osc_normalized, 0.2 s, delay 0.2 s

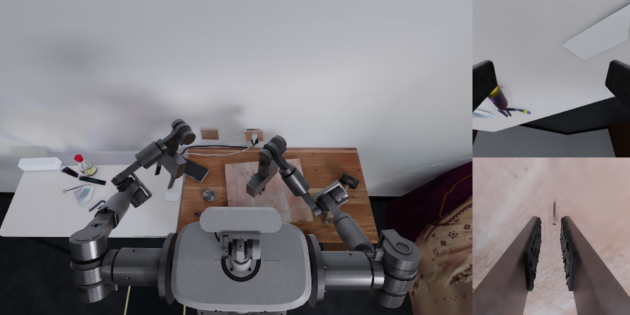R 411 -88 53, 0 0 -100, 76 -65 0, 15. L 452 371 78, -36 35 -87, -71 -71 0, 93. Camera -123 -4 1251, 51 3 -86, 2 -100 -2

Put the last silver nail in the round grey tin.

[0.018, -0.006, -0.038, -0.006, -0.010, -0.006, 0.72, 0.000, 0.000, 0.000, 0.000, 0.000, 0.000, -0.99]
